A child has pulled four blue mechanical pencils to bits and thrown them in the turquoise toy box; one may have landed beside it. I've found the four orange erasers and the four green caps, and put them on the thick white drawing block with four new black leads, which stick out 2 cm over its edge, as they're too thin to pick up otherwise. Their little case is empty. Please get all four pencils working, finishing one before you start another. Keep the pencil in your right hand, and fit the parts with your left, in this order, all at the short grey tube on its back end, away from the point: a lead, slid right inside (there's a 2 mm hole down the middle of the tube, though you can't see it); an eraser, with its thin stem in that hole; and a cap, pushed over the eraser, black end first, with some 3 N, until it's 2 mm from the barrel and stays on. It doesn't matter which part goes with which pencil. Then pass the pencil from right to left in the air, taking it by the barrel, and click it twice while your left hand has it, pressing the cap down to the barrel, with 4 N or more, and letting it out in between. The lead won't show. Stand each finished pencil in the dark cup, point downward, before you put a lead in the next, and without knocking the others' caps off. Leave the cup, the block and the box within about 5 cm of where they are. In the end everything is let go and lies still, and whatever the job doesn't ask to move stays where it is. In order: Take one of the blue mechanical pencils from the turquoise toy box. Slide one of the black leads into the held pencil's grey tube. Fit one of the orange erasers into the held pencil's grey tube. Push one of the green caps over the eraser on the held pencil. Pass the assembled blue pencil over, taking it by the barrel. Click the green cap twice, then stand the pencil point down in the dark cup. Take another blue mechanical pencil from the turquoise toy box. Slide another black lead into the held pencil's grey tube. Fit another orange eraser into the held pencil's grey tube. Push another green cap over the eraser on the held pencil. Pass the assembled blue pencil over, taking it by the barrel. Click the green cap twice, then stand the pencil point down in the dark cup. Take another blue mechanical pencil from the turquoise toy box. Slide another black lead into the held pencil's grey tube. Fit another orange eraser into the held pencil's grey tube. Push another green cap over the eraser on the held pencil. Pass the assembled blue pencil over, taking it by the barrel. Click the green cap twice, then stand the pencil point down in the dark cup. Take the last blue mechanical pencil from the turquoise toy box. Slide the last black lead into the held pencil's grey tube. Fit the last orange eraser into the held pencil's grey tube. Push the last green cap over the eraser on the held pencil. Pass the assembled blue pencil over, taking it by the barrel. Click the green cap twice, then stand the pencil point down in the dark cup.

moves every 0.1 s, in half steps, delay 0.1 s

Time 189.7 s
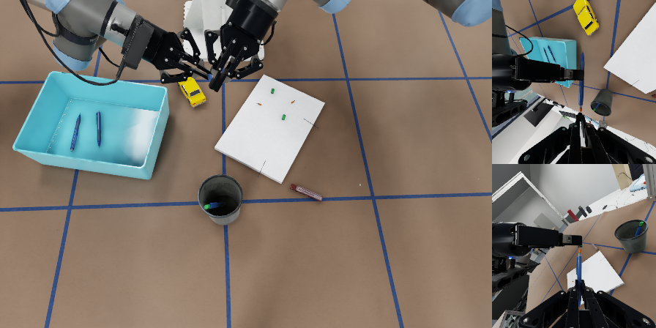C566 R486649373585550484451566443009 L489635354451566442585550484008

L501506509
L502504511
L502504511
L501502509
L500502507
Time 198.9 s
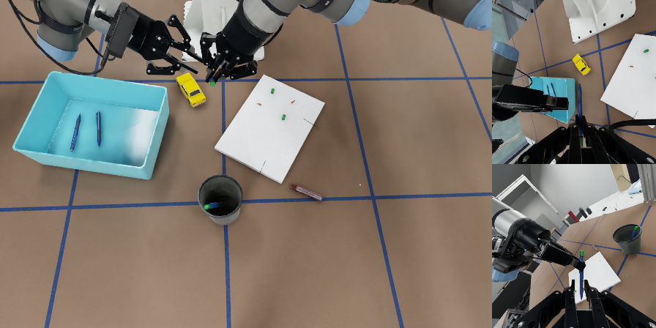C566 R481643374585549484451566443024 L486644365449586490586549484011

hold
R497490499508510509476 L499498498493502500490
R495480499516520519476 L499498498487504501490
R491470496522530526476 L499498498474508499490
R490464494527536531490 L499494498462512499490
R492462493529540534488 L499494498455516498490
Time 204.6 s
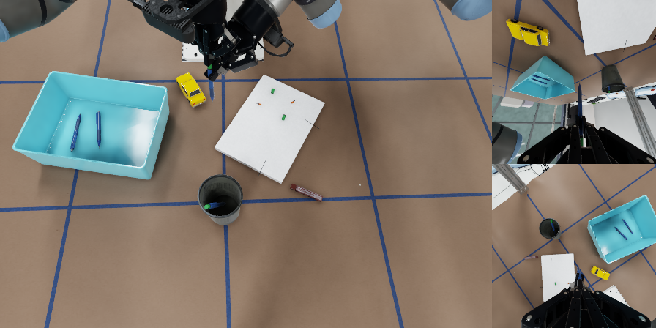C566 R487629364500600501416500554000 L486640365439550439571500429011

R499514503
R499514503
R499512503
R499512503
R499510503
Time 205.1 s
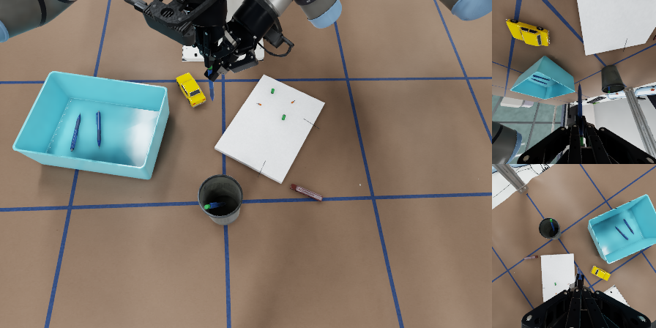C566 R488630364500600500416500554000 L486640365439550439571500429011

R499508503
R498508504
R498506504
R498506504
R498506504
R498506504
R498506504
R498506504
R498506504
R498506504
R498506504
R498498504
R498488504
R498488504
R499490503
R500492500
R500494500
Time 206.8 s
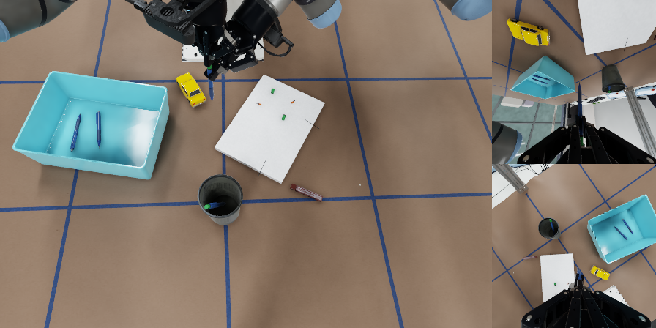C566 R487630364500600501416499554000 L486640365439550439571500429011

R500498500
R500502500
R500504500
R500506500
R500508500
R498510501
R498512501
R498514501
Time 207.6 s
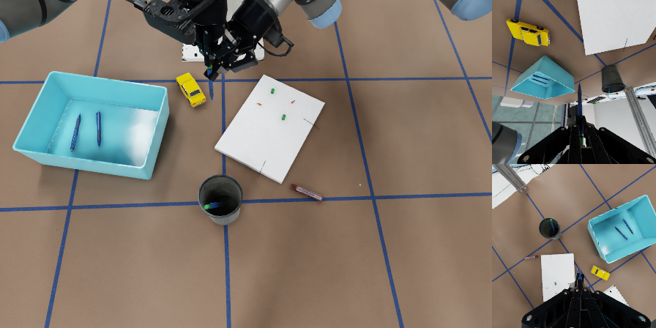C566 R488630364500600501416500554000 L486640365439550439571500429011

R498514501
R499514503
R499512503
R499510503
R499508503
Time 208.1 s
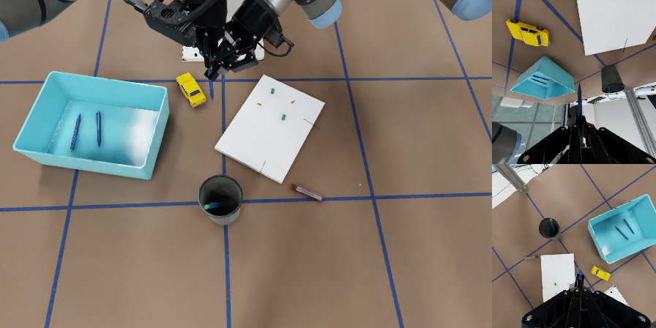C566 R488631364500600501416500554000 L486640365439550439571500429011

R498508504
R498506504
R497506502
R497504502
R497504502
R497504502
R497504502 L500496500
R497504502
R484472500501500502522
R470442501501500502522
R431416501501516502522
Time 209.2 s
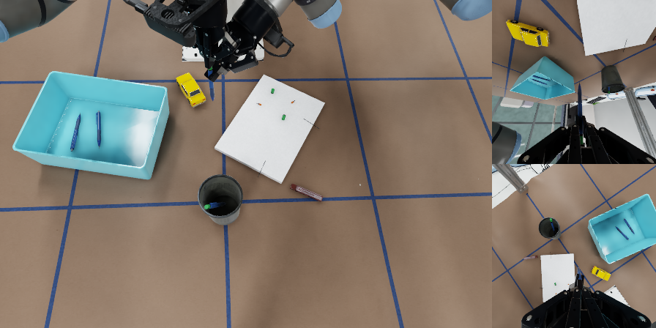C566 R487631364500600501416500554000 L486640365439550439571500429011

R401396497500532500522
R413414497499532498510 L501508502
R434440499499526498500 L501508502
R460468498500516500500 L501508502
R478482499500508500500 L501506502
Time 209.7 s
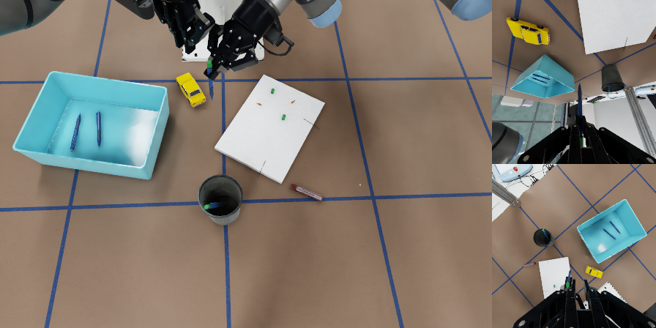C566 R476619364500600501422499563022 L486639364439550439571500429011

R490490499 L501506502
R495496499 L500504500
hold
hold
hold
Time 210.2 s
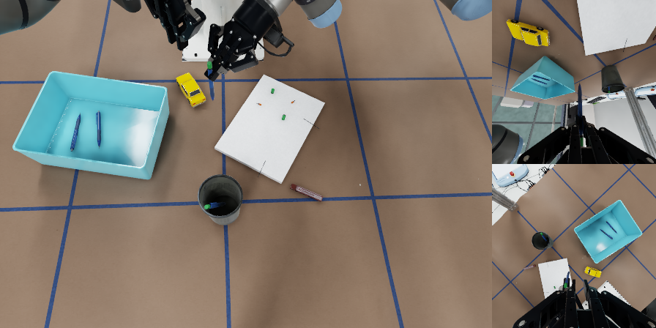C566 R474617364500600501424499565022 L486640365439550439571500429011

R504502500
R504502500
R503502501
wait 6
R500500500
R496506498500506500500
R493514495500512500500
R486524492500520500500
R478536490500530500500
R470548488500538500500
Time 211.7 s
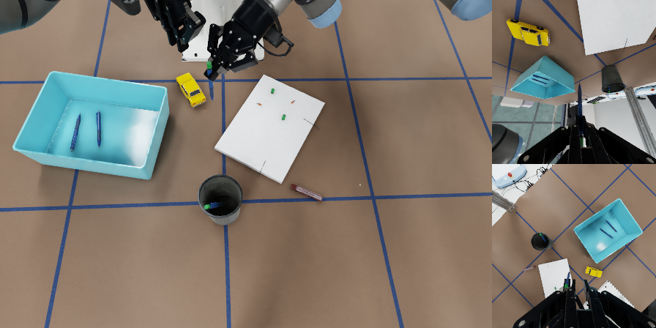C566 R474619364500600501427499568022 L486640365439550439571500429011

R461556485500548500500
R455566482500554500500
R447572480500562500500
R440578480500568500500
R432584479500574500500
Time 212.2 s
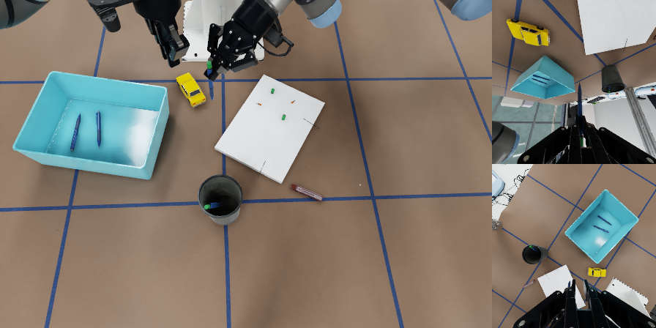C566 R468627362500600501446499584022 L486640365439550439571500429011

R424588481500580500500
R418592483500584500500
R412592484500588500500
R406594485500592500500
R401592488500594500500
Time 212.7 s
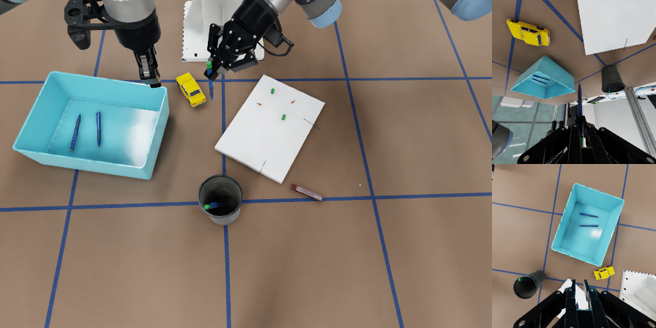C566 R458641359500600501484499599022 L486640365439550439571500429011

R396592491500596500500
R392588493500596500500
R390586497500596500500
R387582501500596500500
R386576504500594500500
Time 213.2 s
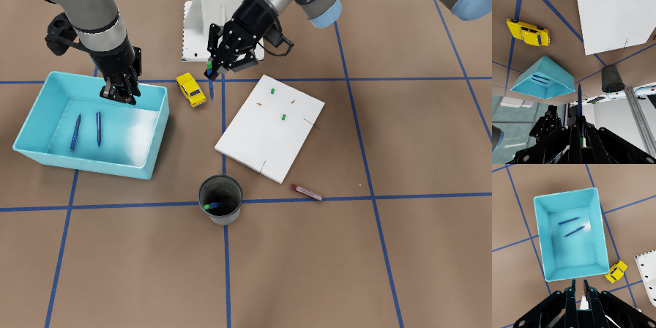C566 R443655358501600501533499594022 L486640365439550439571500429011

R386572506500592500500
R387566508500590500500
R390560510500588500500
R394554513500584500500
R398548515500578500500
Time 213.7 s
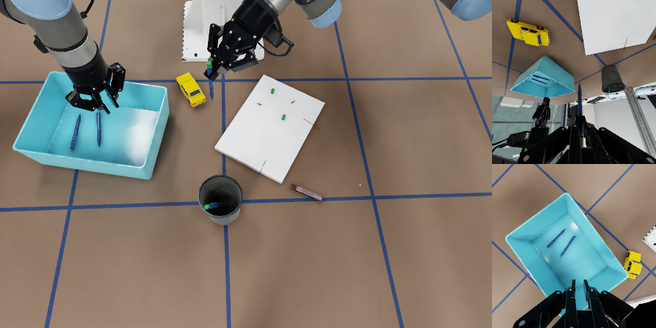C566 R426665359501600500573499568022 L486640365439550439571500429011

R404542514500572500500
R411536514500566500500
R420532514500560500500
R429526513500552500500
R440520512500544500500
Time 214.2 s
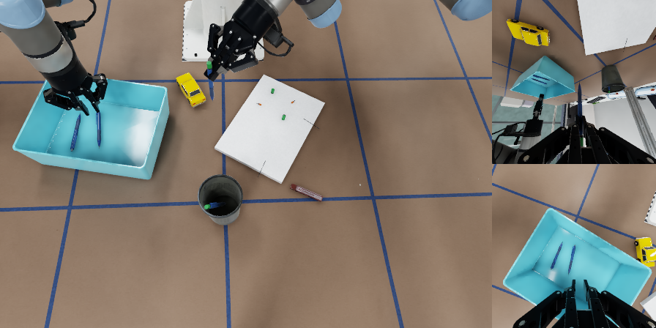C566 R413672361501600500593499537022 L486640365439550439571500429011

R452516509500534500500
R465510507500524500500
R477506504500516500500
R485502502500510500500
R491500501
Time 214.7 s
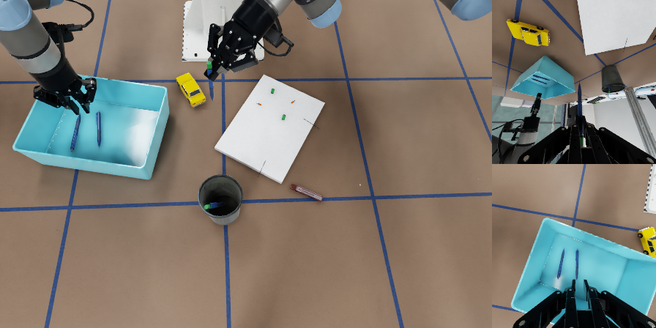C566 R406674363501600500598499521022 L486640365439550439571500429011

R493500500
R496500500
hold
hold
hold
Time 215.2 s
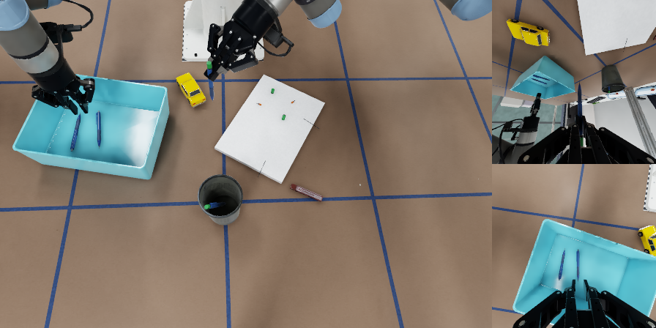C566 R405674363501600500598499519022 L486640365439550439571500429010

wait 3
L498506489502502499490
L494518457503504494490
L487532410508504486490
L487542355514506476490
L495544304520504470490
L510532266527502466490
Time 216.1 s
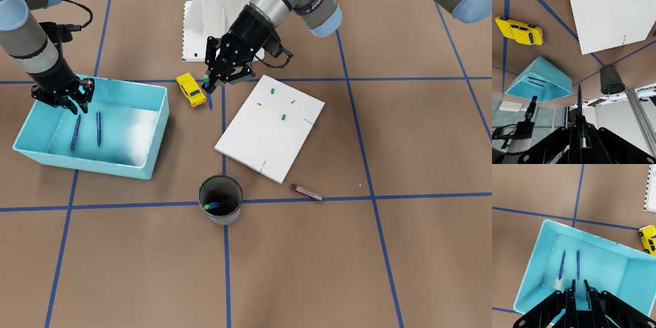C566 R405674363501600500598499519022 L484644356440555442569499428010

L526512247532498468490
L528500301525498476490
L538482311526496480490
L542470337523494484490
L538468367521494488490
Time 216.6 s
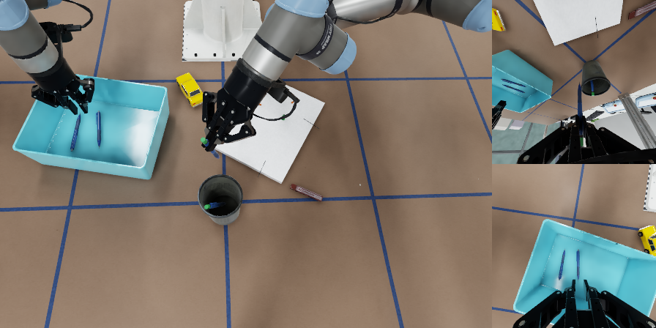C566 R405674363501600500598499519022 L487646323450571450569498428010

L529472407514496492490
L518480443509496495490
L510488469
L504494484
L502496492
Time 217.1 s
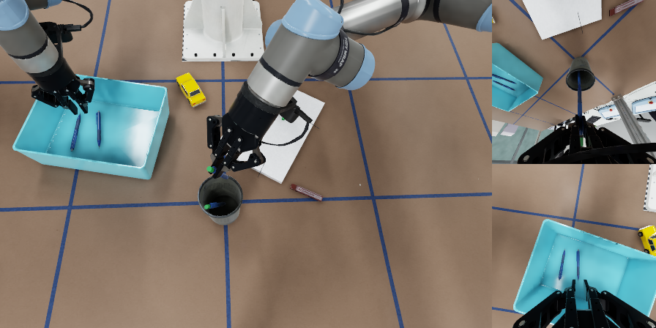C566 R405674363501600500598499519022 L491643310454576455570500429010

L501496495
L501498497
hold
hold
hold
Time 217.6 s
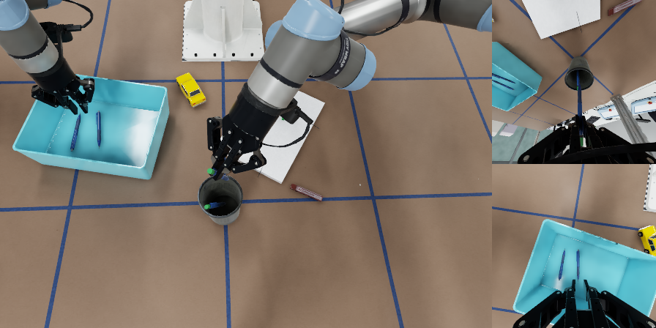C566 R405674363501600500598499519022 L491643309455577454571500429010

hold
L498542497
L497636495
L502726499
L502708503
L510704510
L511640512
L509592511
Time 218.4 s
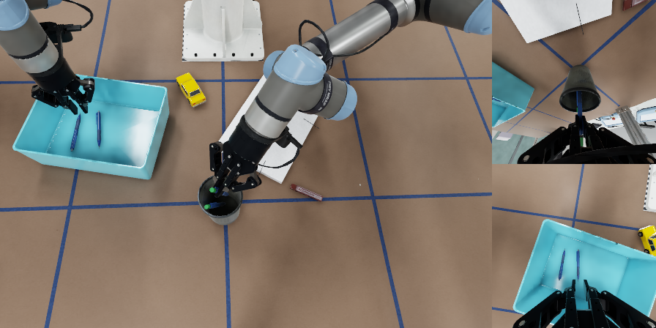C566 R405674363501600500598499519022 L491668308454576454571500429010

L505552509
L504528507
L503516505
L502508503
L501504502
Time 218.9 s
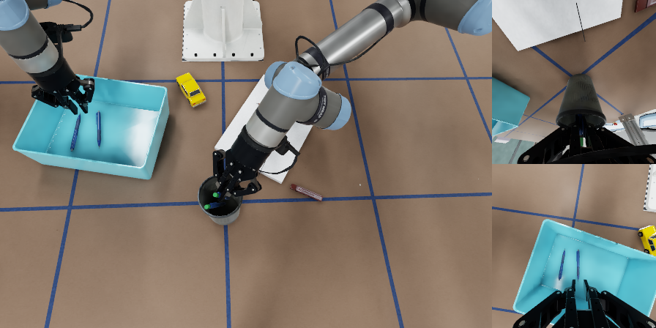C566 R405674363501600500598499519022 L492676309454576454571500429010

hold
hold
L500496500
L500496500
L500496500
L499496498
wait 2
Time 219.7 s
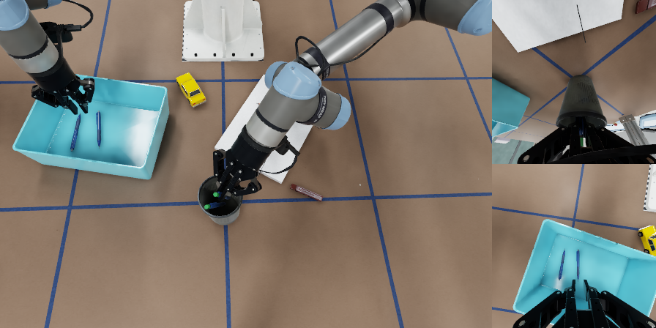C566 R405674363501600500598499519022 L492677310455577455571500429010

hold
L499498498500500500514
L499498498500500500510
L497498499500500500510
L498498501500500500510
hold
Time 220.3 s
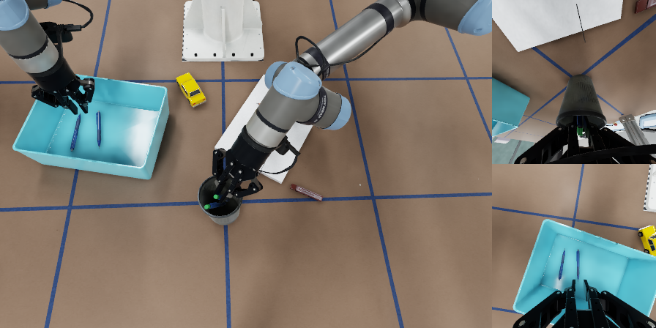C566 R405674363501600500598499519022 L492676310455577455571500429020

hold
L510468510
L518438519
L529410527
L537392532
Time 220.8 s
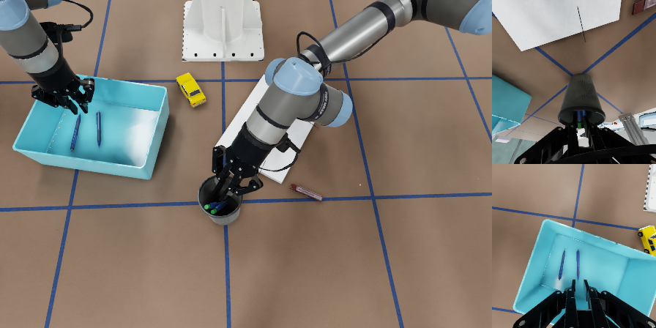C566 R405674363501600500598499519022 L493673310454577455571500429020

L560388551511494491500
L581388571525486483500
L600392588534480475500
L613394599543474470500
L592420579535478477500
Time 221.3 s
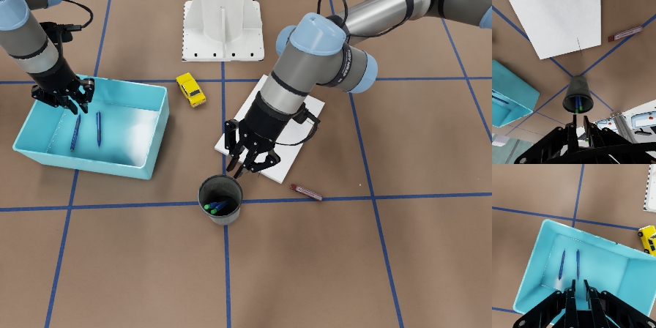C566 R405674363501600500598499519022 L501656318461582459574501433020

L565446557525484483500
L541470534514490492500
L522486517507496496500
L512496509
L506500503
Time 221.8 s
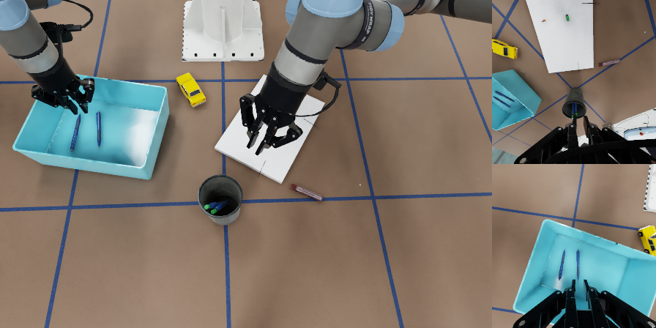C566 R405674363501600500598499519022 L511648327471590467579503439020

L505502501
L502502499
hold
hold
hold
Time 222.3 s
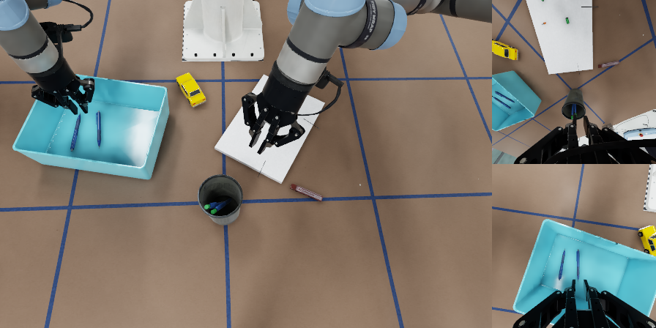C566 R405674363501600500598499519022 L511648327471590468579503439020

hold
L499524498505496497500
L502584496516490488500
L508662502534480478500
L515734514550470466500
L515704517544474472500
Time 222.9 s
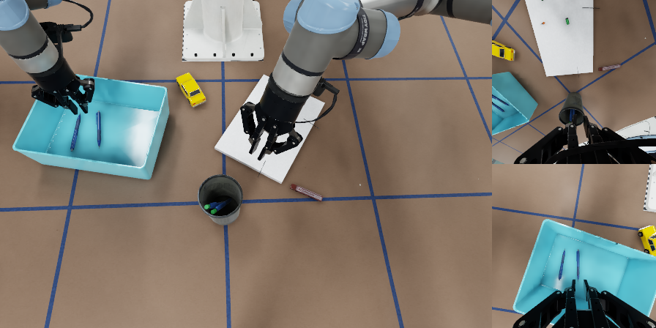C566 R405674363501600500598499519022 L512657326476593472581504442020

L524722530550470466500
L530708540547470466500
L529678541542474469500
L522628534531480477500
L512578525520488486500
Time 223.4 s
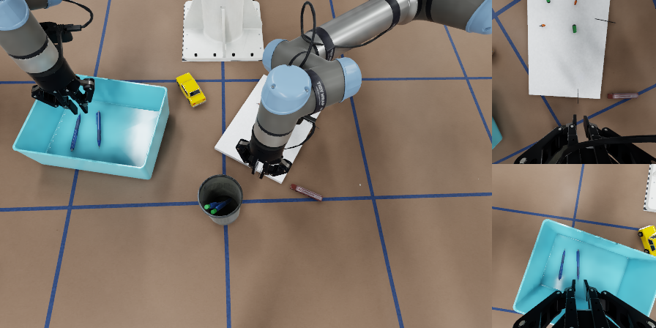C566 R405674363501600500598499519022 L516689330495600494590501456020

L505540516510494494500
L502518511505498497500
L500508507
L497504506
L496502505
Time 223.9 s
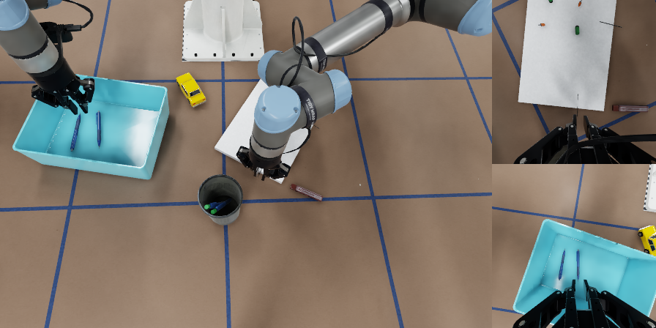C566 R405674363501600500598499519022 L518697332500600500591500459020

L497500502
hold
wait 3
R502528499
R504594500
R504658507
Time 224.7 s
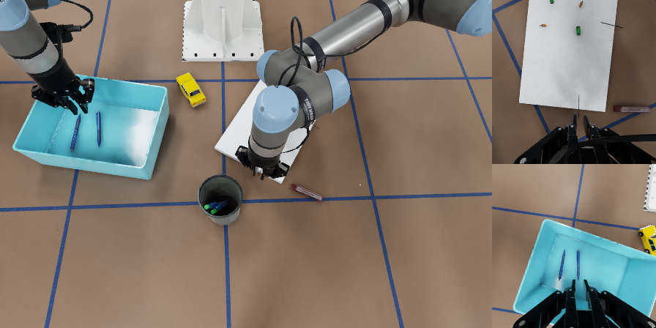C566 R405675363501600500598499519022 L517697332500600500591500459020

R504674511
R503640512
R502594511
R501552506
R502524503
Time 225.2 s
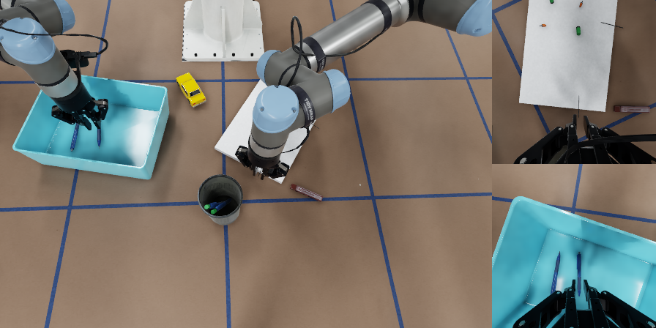C566 R405696364501600500598500519022 L517697332500600500591500459020

R501512502
R501504502
hold
hold
R500496500
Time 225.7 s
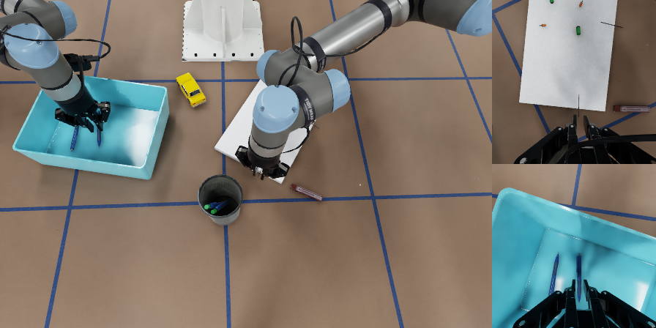C566 R406699364501600500598499519022 L517697332500600500591500459020

R500496500
R500496500
R500496500
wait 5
R499502498 L501502502
R499504498 L499504503
R500506500 L499506503
R500508500 L498506504
R502508499 L498508504
R502508499 L497510506
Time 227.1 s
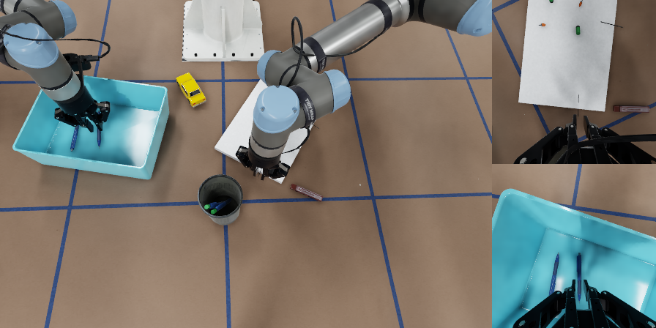C566 R405698364501600500598499519022 L517697332500600500591500459020

R502508499 L497510506
R504508500 L497510506
R504510500 L499510505
R504510500 L499510505
R503510501 L499510505
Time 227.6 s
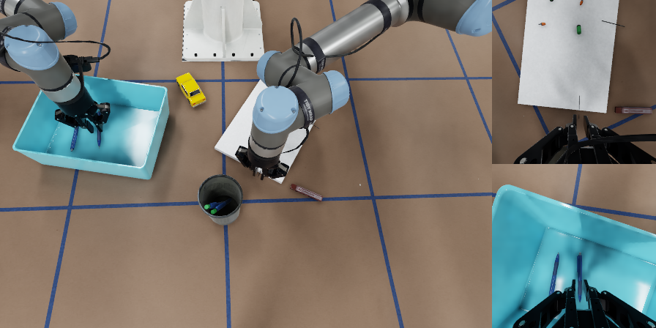C566 R405699364501600500598499519022 L517698333500600500591500459020

R503510501 L498510504
R504508502 L498510504
R504508502 L499510503
R504510502 L499510503
R504510502 L498510504
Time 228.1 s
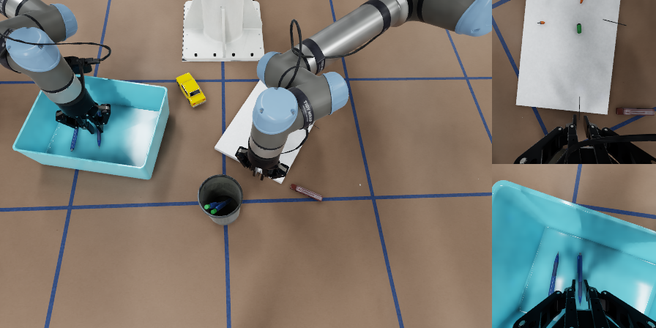C566 R405700364501600500598499519022 L517699333500600500591500459020

R503510501 L498510504
R503510501 L498510504
R504510500 L498510501
R504510500 L498510501
R505510501 L498510501
